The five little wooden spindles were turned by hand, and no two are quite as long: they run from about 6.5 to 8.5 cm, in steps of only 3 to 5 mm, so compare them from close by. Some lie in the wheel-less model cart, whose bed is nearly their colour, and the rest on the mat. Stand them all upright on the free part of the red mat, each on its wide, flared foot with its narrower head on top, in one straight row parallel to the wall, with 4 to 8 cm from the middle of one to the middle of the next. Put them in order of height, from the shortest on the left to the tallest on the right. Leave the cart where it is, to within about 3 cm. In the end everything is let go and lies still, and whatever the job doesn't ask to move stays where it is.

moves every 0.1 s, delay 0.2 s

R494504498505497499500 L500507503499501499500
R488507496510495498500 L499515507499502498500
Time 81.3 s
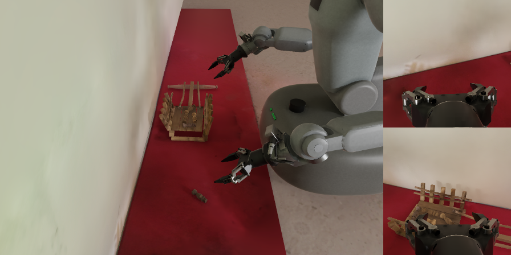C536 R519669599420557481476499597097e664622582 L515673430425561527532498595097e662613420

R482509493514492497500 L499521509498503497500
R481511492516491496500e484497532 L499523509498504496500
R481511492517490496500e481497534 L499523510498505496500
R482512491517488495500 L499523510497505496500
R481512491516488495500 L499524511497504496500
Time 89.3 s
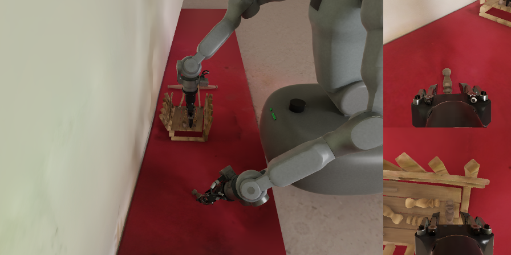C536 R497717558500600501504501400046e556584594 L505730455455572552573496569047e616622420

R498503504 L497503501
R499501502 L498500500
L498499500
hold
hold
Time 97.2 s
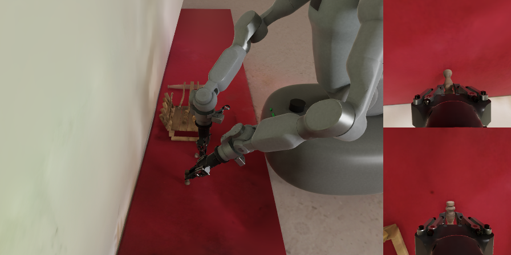C536 R512730511501600500463501407020e561600564 L488722471428569505491498400019e593612413

L501505500
L501505500
L501505500
L501506500
L502507500
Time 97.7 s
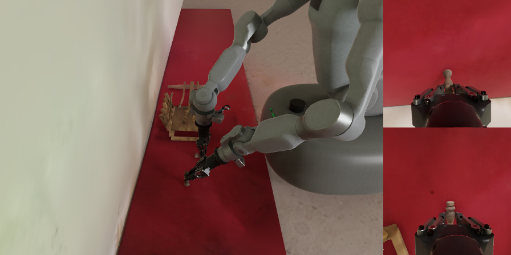C536 R512730511501600500463501407020e561600564 L488723471427569505491498400019e593612414

L500500500500500500490
L500500500
hold
hold
hold
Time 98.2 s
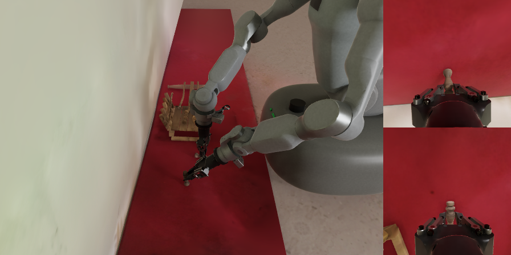C536 R512730511501600500463501407020e561600564 L487723471427568505491498400019e592613415

R500500500500501500521 L501501499500500500527
R500500500500501500521 L501501499500500500527
R500500500500500500517 L500501500500500500523
R499498498500500501505 L500500500500500500507
R499498498
R499499499
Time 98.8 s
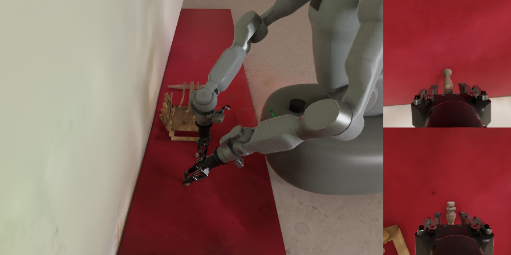C536 R512730511501600501462501408039e561600564 L487723471427568505491498400045e592613415

hold
hold
hold
hold
R500488500 L506495501
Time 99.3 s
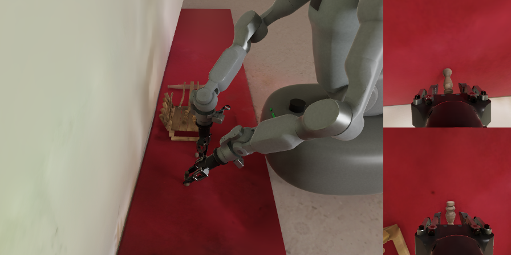C536 R512730511501600501462501407039e560599566 L487723471427568505491498400045e593612414

R500476501 L512491501
R498469503 L517490505
R499468506500501499500 L518489509
R499468510502506499500 L518490515
R497468511503509499500 L517492516500502500500
R498469513503510499500e500495517 L516495518500504499500
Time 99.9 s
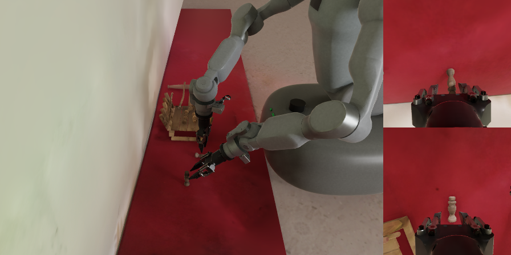C536 R511716515501600503459504409039e557594574 L494718474427568505492498400045e595612411

R496470516504511500500e500495517 L514497518500504499500
R497473518503511500500 L513498519
R496475521503510500500 L514500520500503500500
R495478525504511500500 L513500523500504499500
R495480527505511500500 L512501520499503499500
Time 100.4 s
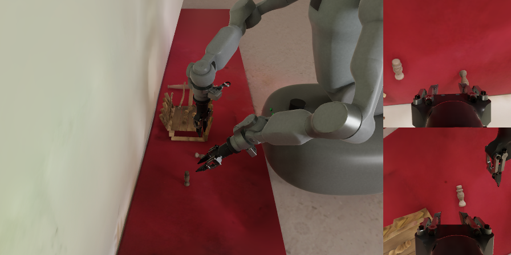C536 R510701524503599510442510419039e556590583 L502717484428569509486499401045e597612411

R495481527505510500500e494483514 L510500522500503500500
R495482528504510500500e494480515 L511502522500504499500
R494484532505510501500 L511503520500504499500
R496487533505511501500 L509502521500503500500
R496487532505511501500 L508502518500503500500
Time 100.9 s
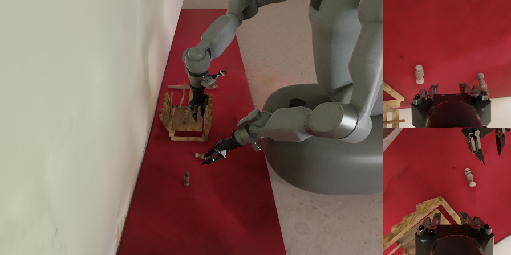C536 R507692538505598518428516433039e554582590 L507718494430570513480498402045e597614415

R495487532505511501500e495481512 L507503514499503499500
R494490532505511501500e494479510 L505503510499503499500
R493493536506509502500 L503502511500503500500
R495502536506510502500 L501502510500504500500
R495506535506511502500 L502503510500504500500
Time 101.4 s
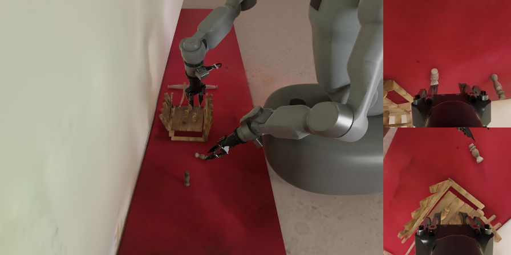C536 R504686553507596526416519449039e553576595 L511719502431571517475499403045e596616418

R497518527505511501500e497500494 L501503510500503500500
R499527520505511501500e496505486 L501504511499503500500
R499529513507510502500 L499504509499503500500
R500529505506510502500 L499504508500503500500
R501524502505509503500 L498504504500503500500
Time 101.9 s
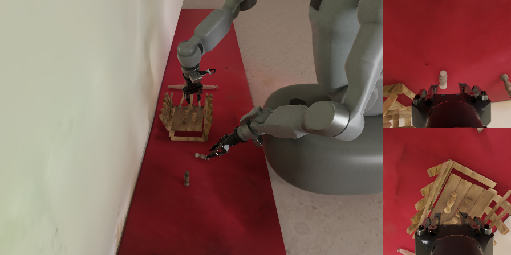C536 R502695566509594534407520469039e553578592 L513721507433571521469499405045e595617420

R500519503506510503500 L498503503500503500500
R500517503506510503500 L497503502
R500516502505509503500 L497503502
R501510501503505502500 L497501502
R501508501503505501500 L497501501
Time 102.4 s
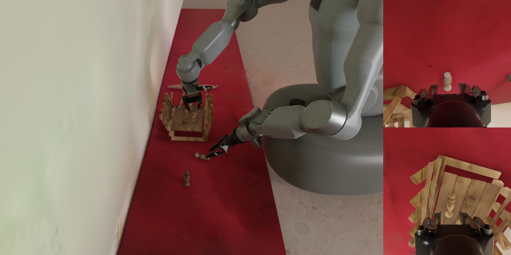C536 R501705567511591541402517488039e553585582 L513723509434572523466499406045e594617421

R500508501503506502500 L497501501
R501509501503505502500 L497501501
R501506500501503501500 L497500501
R501505500 L497500500
R501506501e499500494 L498499500
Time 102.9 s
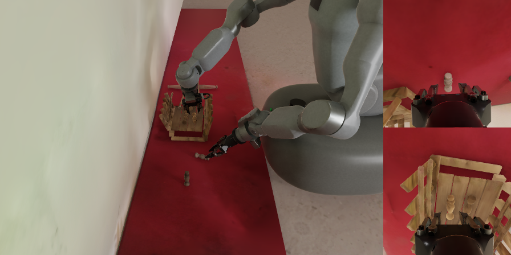C536 R502709568511589544401515496039e554588577 L512724509434572523466499406045e594617422

R502507501e499501493 L498499500
R499505503 L498499500
R500504501 L498499500
R502503499
R501501499
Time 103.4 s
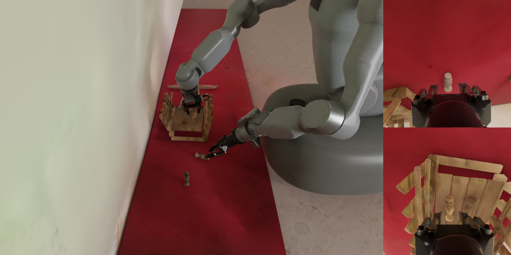C536 R501711569511589544401515496039e554589575 L512724509434572523466499406045e594617422

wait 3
R501507501 L496505502
R501511503 L492510503
R502509503 L494508501
R500505502 L495507499
R500505501 L495507500
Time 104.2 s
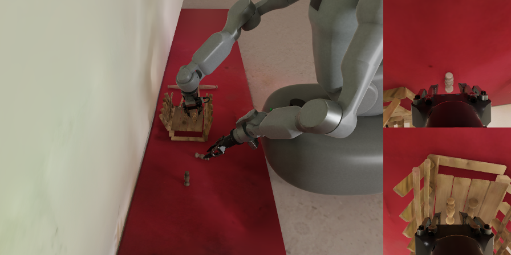C536 R502714570512589544401515496039e555591573 L509726511434571523466499406045e593618425

R501506501 L494506502499499500500
R501504501 L497504500
R500503501 L497504500
R500504501 L496506499
R501505501 L496505500
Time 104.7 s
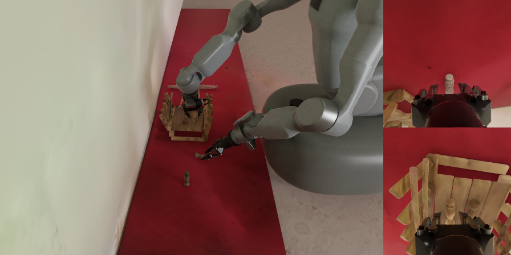C536 R502716571512589544401515496039e555592572 L508729511434572522466498406045e592619428

R501506501 L496505500
R500503500 L497503500
hold
hold
hold
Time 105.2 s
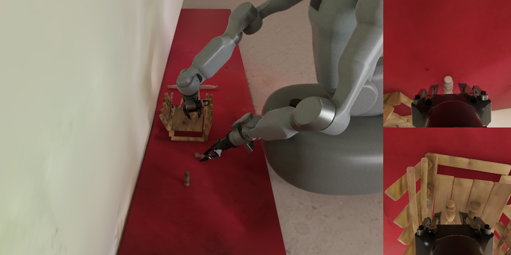C536 R502718571512589544401515496039e556593570 L506731512434572522466498406045e591619430

hold
R500500500501500500460 L500500499500500500460
R500500500501500500460 L500500499500500500460
R501500500500500500473 L500500499500500500466
R501500502500500500481 L500500500500500500481
R500500502500500500481 L500500500500500500481
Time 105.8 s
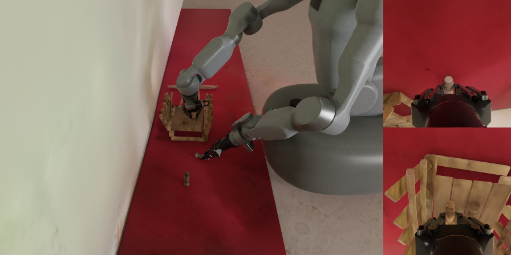C536 R502718571512589544401515496020e556593570 L506731512434572522466498406020e591619430

R499500501500500500481 L500500500500500500481
hold
hold
hold
hold
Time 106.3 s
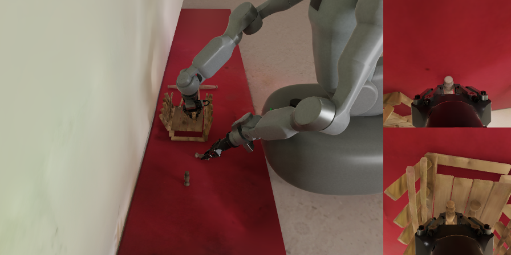C536 R502718571512589544401515496020e556592572 L506731512434572522466498406020e592619428

R500492498 L502489498
R500484497 L503477497501499500490
R497479494497500500490 L504472497507496500490
R498479492494500500490 L506472499513494500490
R498489485490500500490 L508476495515492499490
R498498480487500501490 L508476494516491498490
R498503478487502502490 L507475494516491496490
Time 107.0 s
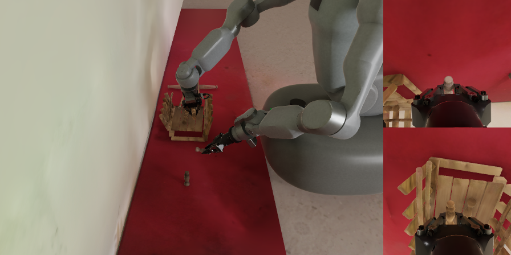C536 R501710566512592537401514495020e554588580 L508718509432568526475512404020e596616419

R498504477487504502490 L507475493516491495490
R498503476487504503490 L506474492516491495490
R498502476488505504490 L508475491516491494490
R498501476488506505490 L506476488515490494490
R498500475488506505490 L503477487514490493490
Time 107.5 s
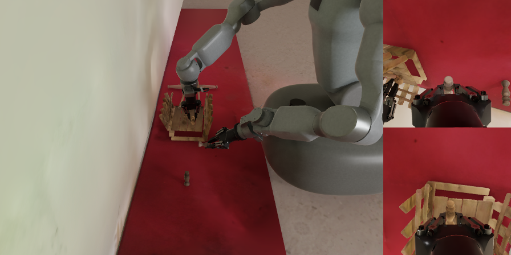C536 R500711553508599514400508498020e557589588 L511706504433566534494541409020e604613408

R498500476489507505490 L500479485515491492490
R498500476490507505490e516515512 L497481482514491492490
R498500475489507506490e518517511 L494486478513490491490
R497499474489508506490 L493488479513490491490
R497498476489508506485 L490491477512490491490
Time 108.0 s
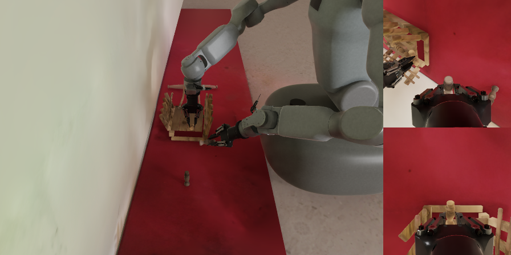C536 R498712539498600494400498509015e564595594 L511697496436566540517562424020e610607400

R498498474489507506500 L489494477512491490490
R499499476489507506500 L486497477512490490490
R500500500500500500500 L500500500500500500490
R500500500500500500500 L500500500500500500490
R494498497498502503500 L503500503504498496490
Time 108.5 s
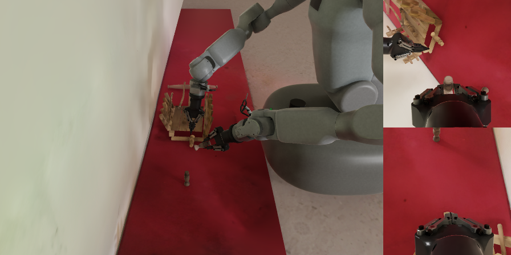C536 R498712529490597480402493518000e571601597 L505694486438567541534570437020e613604396

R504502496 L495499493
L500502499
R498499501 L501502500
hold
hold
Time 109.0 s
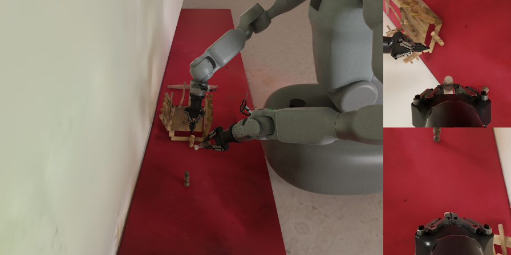C536 R497711528487597479402491520000e570601596 L506694487440567543537571440020e613605396

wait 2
R499507509503498497539
R499515517505497495539
R499519517506497494531
R502520514505497493512
R502518508505496494500
R502517506506496494500
R503517502504497495500
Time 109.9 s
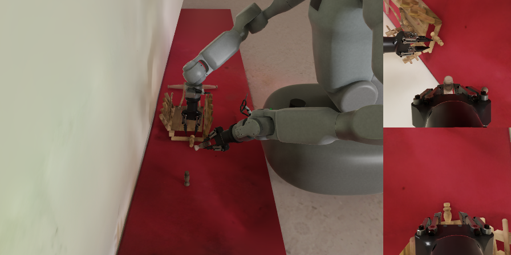C536 R496719536498599486401500514039e566600589 L506694487440567543537571440020e613605396

R501515501503498497500
R502510502502499498500
R501508501
R501508501
R502508501
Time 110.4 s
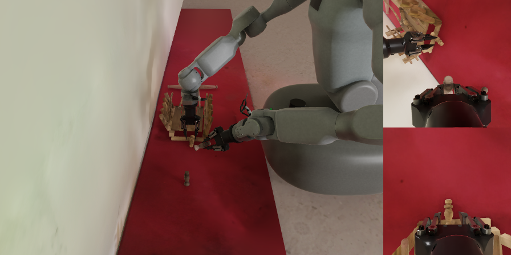C536 R497725537503599490401504511039e562600579 L506694487440567543537571440020e613605396

R503508500
R502508500
R502507500
R502507500
R501505499
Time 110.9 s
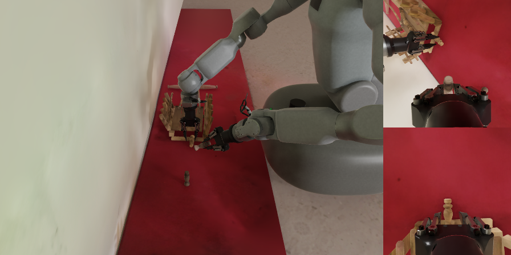C536 R497729538503599490401504511039e562601576 L506694487440567543537571440020e613605396

R502503499
R502501499
R502501499
R502501500
R502501500
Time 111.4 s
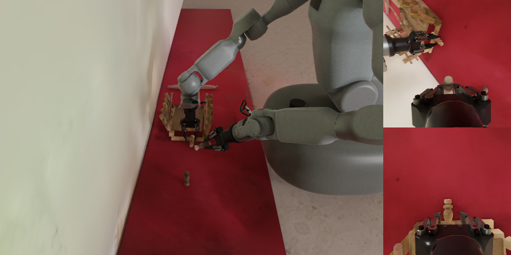C536 R497729537503599490401504511039e562601574 L506694487440567543537571440020e613605396

hold
hold
hold
R500500500500500500461 L496498489
R500500500500500500461 L492497479
R500500500500500500473 L487500472504496496490
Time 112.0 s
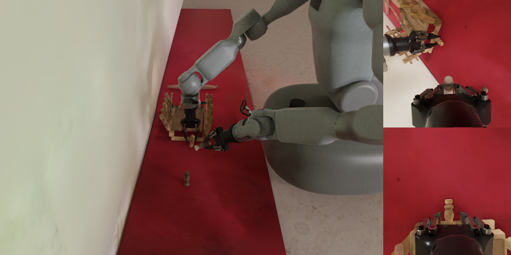C536 R497730537504599491401505511027e563601574 L506694487441568543538571441020e613604395

R500500500500500500481 L488504475508492492490
R500500500500500500481 L488508476509490490490
R500500500500500500481 L489512476510490489490
R500490498 L488515477511489489490
R500479496 L488515479511489489490
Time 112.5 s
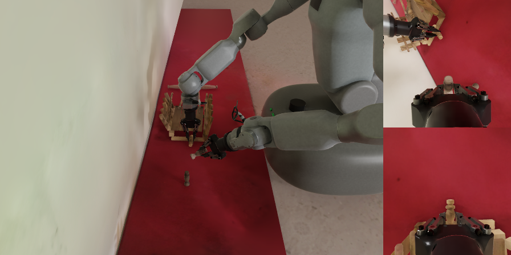C536 R497730537504599491401505511020e562601576 L502697476445570546555571457020e612603395

R499474488 L490516479510490488490
R499474482 L489516478510489488490
R507483475499496500490 L489517478510489488490
R512490473499493500490 L490518479510489488490
R519497474498490499490 L489517478509489488490
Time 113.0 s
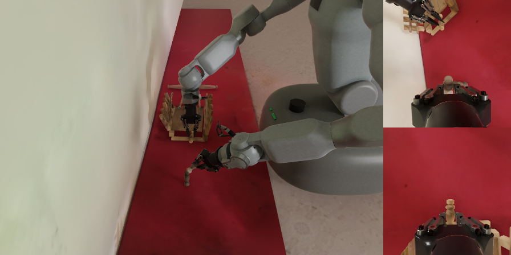C536 R498720531503600491401504510020e562599581 L498705468452571551576563483020e609606398

R521499474497488499490 L490517478509489487490
R522502476498487499490 L491515481509489487490
R522503477498487500490 L492513484509489487490
R518504479497487500490 L494511488509489487490
R515505482497486500490 L494511489509489487490
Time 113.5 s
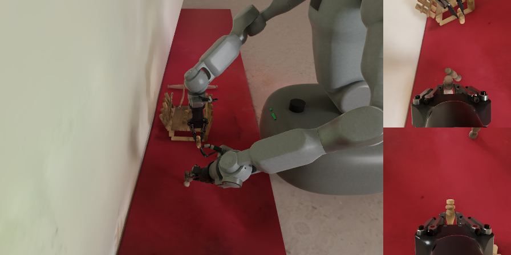C536 R508719520506599489401505489020e562599581 L494712460460572556590543509020e603610405

R509507487497487500490 L495512491509489486490
R507509487497487500490 L494512491509488486490
R503512492498488500490 L494512493508488487490
R502513495498489500490 L496512494507490488490
R501509498499493500490 L498508496505493492490
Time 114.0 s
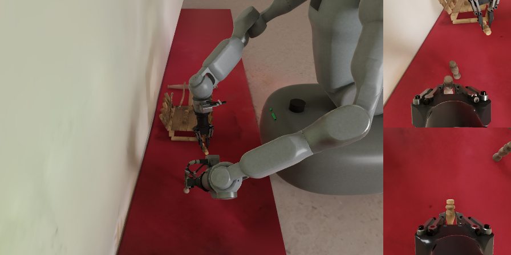C536 R513723513509598485406503465020e562600578 L492717458466572561593517532020e596612412

R500507499499494500490 L498506495505493493490
R500507498498493500490 L499506497506493491490
R500506499499494500490 L497505498505494492490
R500506499 L497505498503496496490
R500506498 L499507498501497498490
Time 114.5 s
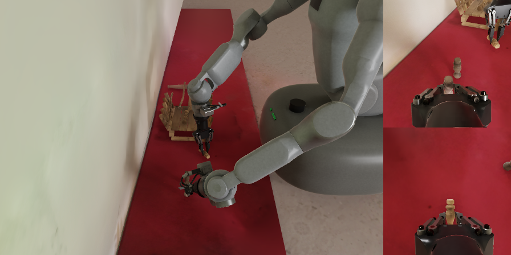C536 R514727513511598484411502454020e562601573 L491720458470570565590499543020e590613418

R500506498 L500507500
R500506499 L498505501
R500504500e504505498 L498503499
L499502498
L500501498
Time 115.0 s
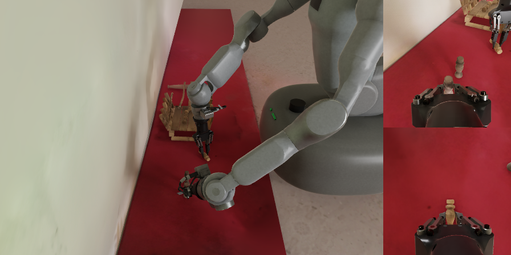C536 R514730512511598484412502452020e562602570 L491723458469570565589497546020e586613420

hold
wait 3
L500502501
L500504503
L500505503
L499504501
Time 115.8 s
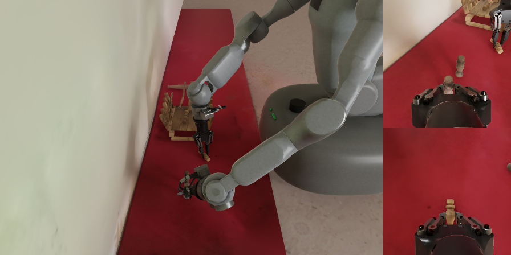C536 R514730512511598484412502453020e563602570 L491724458469570564589497546020e586613421

L500505499
L500500500
L500500500500500500490
L501499500
hold
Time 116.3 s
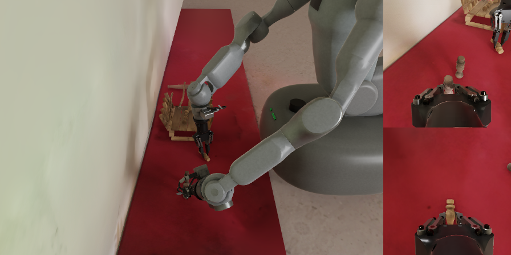C536 R514730512511598484412502453020e563602570 L490724459469569565589497545020e584613422

hold
hold
hold
R500501500499500500527 L500500499500500500527
R500501500499500500527 L500500500500500500527
R500501501500500500522 L500500500500500500523
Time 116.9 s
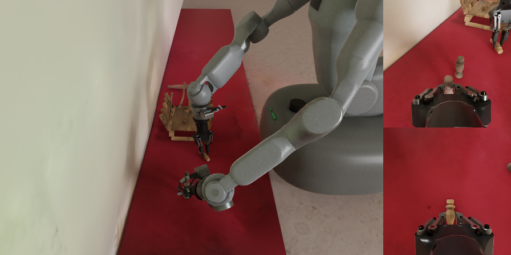C536 R514730512511598483412502453023e563602570 L490724459469569565589497545022e585613422

R499499500500500500506 L500500500500500500507
hold
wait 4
R498488502 L504491494
R496477505 L508482487
R489470510500501500500 L508473489
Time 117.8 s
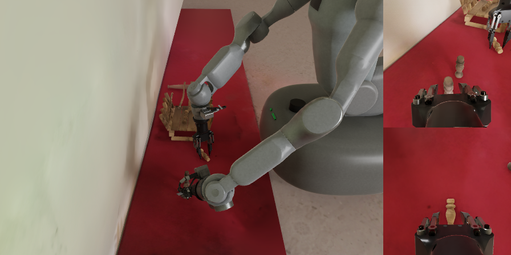C536 R514729512512598483412503453045e563601572 L491723458469570565589497545045e587613420

R488471513500502499500 L507468499
R483474516500504499500 L505469517500501502500
R481478519499506498500 L503474526498500503500
R480482524499508498500 L505482534499500503500
R480486528499508499500 L509489535499500503500
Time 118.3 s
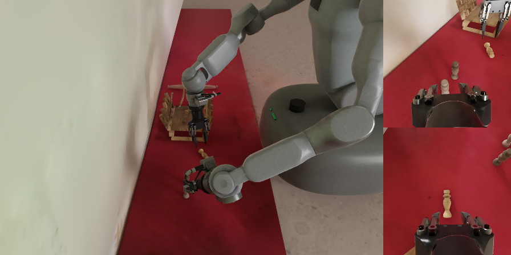C536 R507715518513598482410504457045e560596581 L495711458468571563588498547045e600613410

R483490532498508500500 L512496533
R486492534498508501500 L514499535
R490494536497509501500 L514502534
R491494534497509501500 L516505533
R494496537497508501500 L516506533
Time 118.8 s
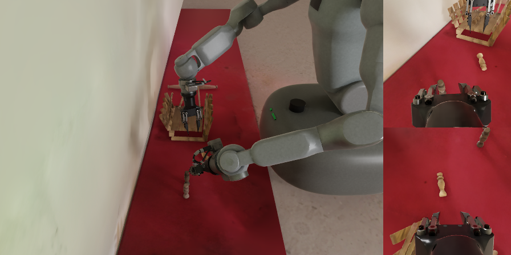C536 R499709533510597477404503471045e561593591 L501709474466571562588501547045e609616411

R496497536496508502500e517503528 L515506533500501499500
R496498537496508502500e518504526 L515506533
R496498536496508501500 L514506532
R494497535496508501500 L515508532501500499500
R495498536497509501500 L514509533
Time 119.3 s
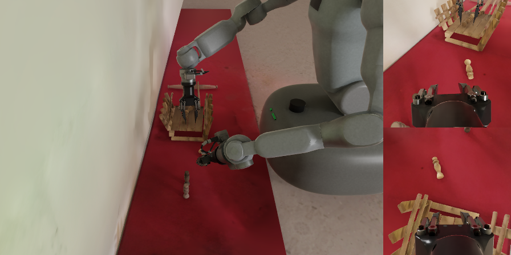C536 R496707550504595469401499484045e568593603 L508712489467571562588500547045e613619416

R496500537497509501500 L511509530
R496500534496508501500 L510509527
R497500528496508501500 L507509520500501499500
R497500523496508501500 L506509517
R497501519495508501500 L503509514499500498500
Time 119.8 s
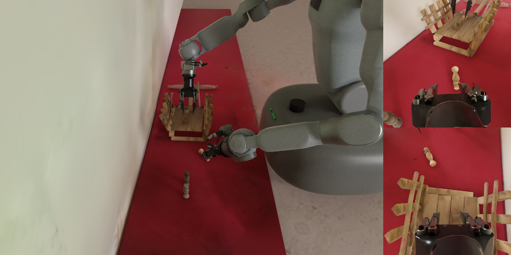C536 R493706566498593462400497498045e573593611 L514717503468571563589499546045e615623422

R497503518495508501500 L501508514
R499503513497505501500 L499505509
R499505510497504501500 L499506506500501499500
R498505507496504501500 L498506506
R499507508496504501500 L499505508
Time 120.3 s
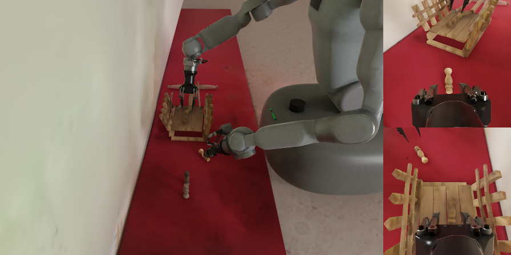C536 R492706572492589455401495509045e576594614 L515720508470572562589497546045e614624426

R499505503498503501500 L501504505
R499506501 L499504504
R499506499 L497504504
R499507498 L498505506
R500507498 L498505505
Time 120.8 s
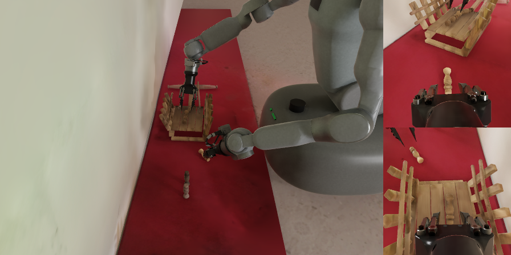C536 R491709574489588453401494513045e577595613 L515722510471572563589496546045e612625428

R500505498 L498503503
R501503499 L498501501
hold
hold
hold
